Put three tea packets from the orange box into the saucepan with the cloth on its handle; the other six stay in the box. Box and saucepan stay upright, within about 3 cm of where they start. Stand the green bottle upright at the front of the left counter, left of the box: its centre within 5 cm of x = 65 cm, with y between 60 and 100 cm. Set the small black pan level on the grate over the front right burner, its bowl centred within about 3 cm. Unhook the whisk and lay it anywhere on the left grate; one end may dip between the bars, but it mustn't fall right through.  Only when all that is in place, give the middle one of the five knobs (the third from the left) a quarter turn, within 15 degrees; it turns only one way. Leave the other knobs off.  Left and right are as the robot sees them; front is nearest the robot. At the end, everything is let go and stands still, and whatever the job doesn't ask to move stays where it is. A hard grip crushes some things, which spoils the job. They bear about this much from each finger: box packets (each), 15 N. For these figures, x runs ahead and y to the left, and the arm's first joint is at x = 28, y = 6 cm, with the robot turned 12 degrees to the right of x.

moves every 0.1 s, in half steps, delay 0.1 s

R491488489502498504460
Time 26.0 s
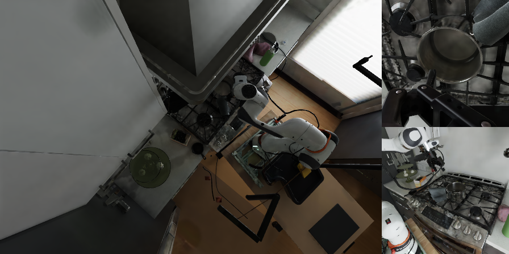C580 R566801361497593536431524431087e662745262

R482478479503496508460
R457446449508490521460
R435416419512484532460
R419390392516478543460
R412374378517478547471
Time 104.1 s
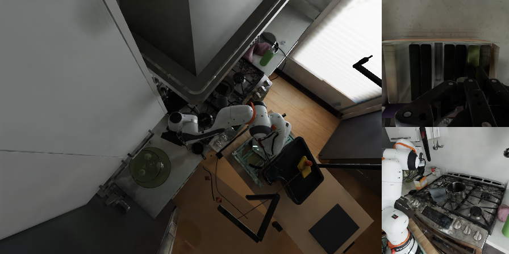C580 R468850294492599487408497540007e593762305

R503444503502498504500
R506436502503498505500
R507434501503498505500
R511428499
R514424499502498504500
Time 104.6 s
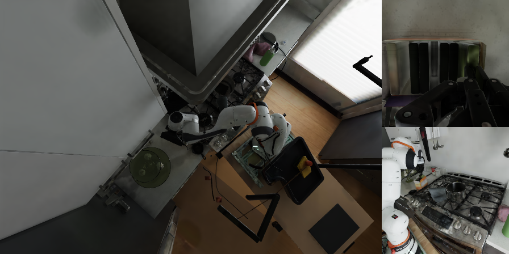C580 R468841295488599489408494540007e596760304

R514416499
R514410499
R513404501
R511404499
R508416499
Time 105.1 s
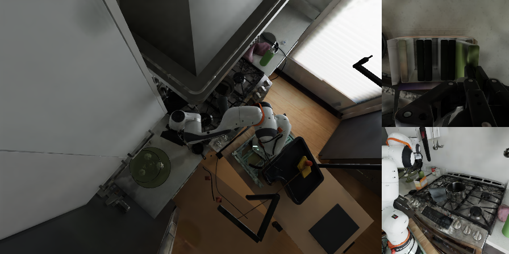C580 R470827295487599490409492540007e599757302

R507430498
R505456497
R504474498
R503486497
R503490497
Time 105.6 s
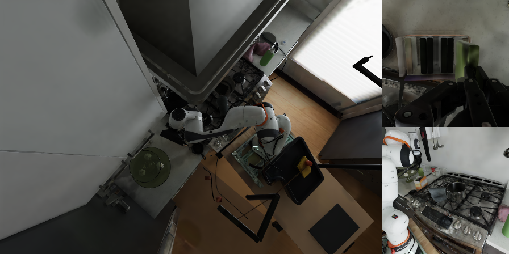C580 R470820295486599490409491540007e600756301

R501488498
R501488498
R501490498
R500492500
hold
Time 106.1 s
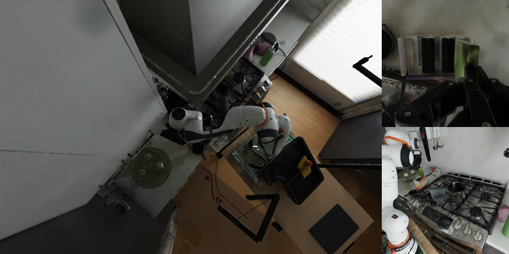C580 R471818294487599489408492540007e600756301

hold
hold
hold
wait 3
R517500496
R535498491
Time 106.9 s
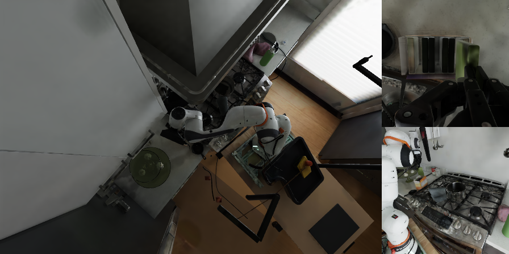C580 R471818294487599489408492539007e602754300

R585490479
R633484473
R677474482507502501500
R708470499510504501500
R715468542513508501500
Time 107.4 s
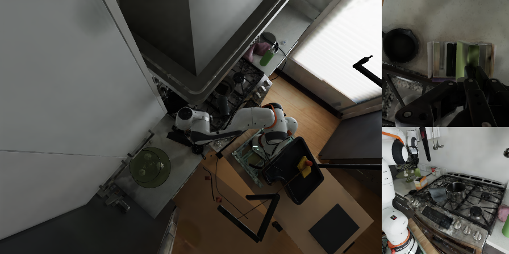C580 R487814287490598483407497536007e615748295

R715468579513510498500
R708468615511512496500
R694466630510510495500
R677470638507510495500
R664472641504508495500
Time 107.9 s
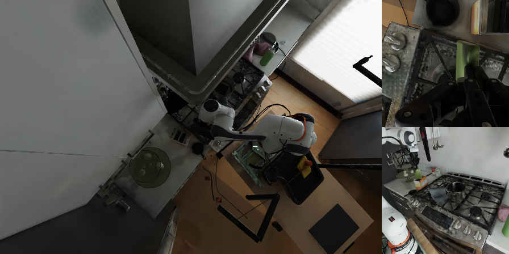C580 R518806303493599487408498539007e639740281

R646478646500506497500
R632482653
R615490664
R602496672
R593500677503500497500
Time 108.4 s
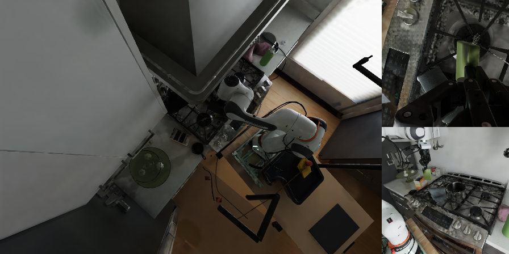C580 R544800335493599486409499541007e647740279

R583502681
R575498685501498496500
R570496691
R562502679500498497500
R555508668
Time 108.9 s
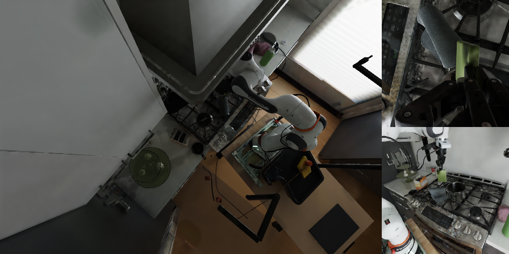C580 R558800367492599486408498540007e644740287

R543536633
R535560605501498493500
R523598568502498494500
R514626544505498494500
R512626526507500495500
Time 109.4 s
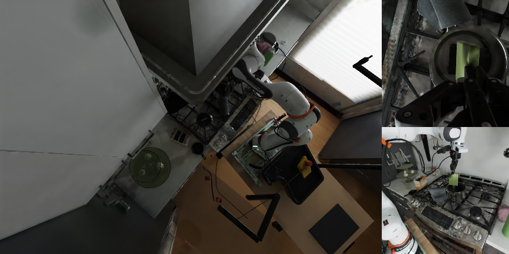C580 R563809384492598483408500539007e638741298

R515618513507500495500
R518590507508502497500
R516568506508502497500
R514550505508500497500
R513542503507500498500
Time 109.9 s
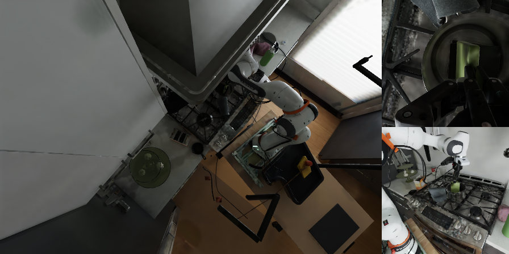C580 R563829386493598482408501539007e636742301

R512528505507500498500
R510520506507500498500
R510512506507500498500
R509508508508502499500
R509508508507502498500
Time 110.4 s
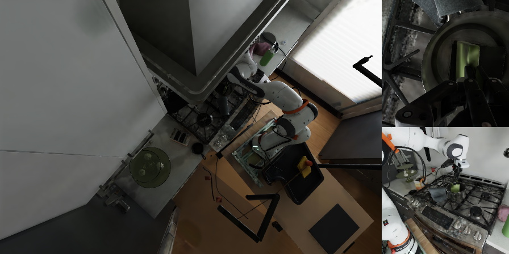C580 R563831386494598482408501539007e636742301

R510508506507502498500
R510506504507500498500
R510504501
R507498498
R507496495
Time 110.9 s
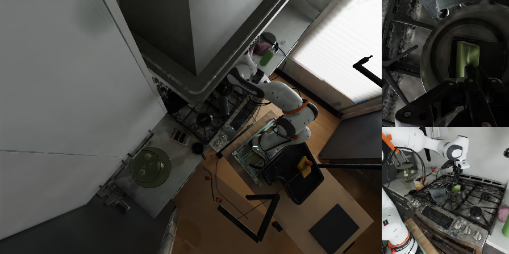C580 R564833387494599485408500538007e636742301

R504496495
hold
hold
hold
hold
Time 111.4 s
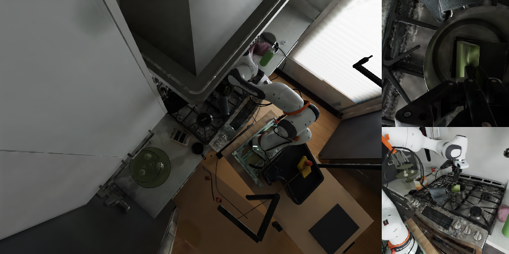C580 R565832386494599486408500538007e637741299

hold
hold
hold
hold
hold
hold
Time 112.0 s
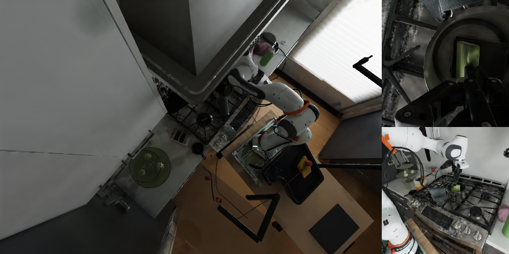C580 R565832386494599486408500539007e637741299

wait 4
R497500503498500499515
R497500503498500499515
R497498503500500500512
R497498503
R499496502
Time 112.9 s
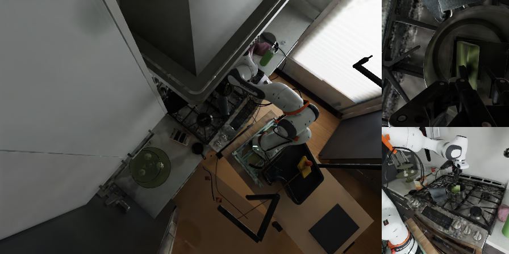C580 R565833386494599486408500539022e637741300

hold
hold
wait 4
R500484500
R500466500
R498444490500498500521
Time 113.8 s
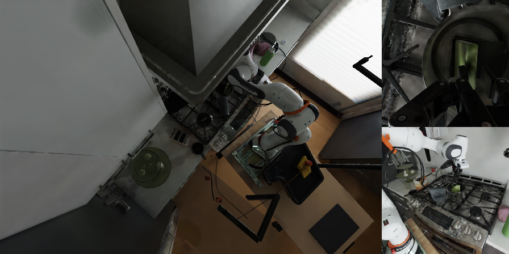C580 R564831387494599486408500539022e637741299

R499428480500496500521
R492440445504490498519
R487458414508484499509
R475480367513474501500
R472500332516466500500
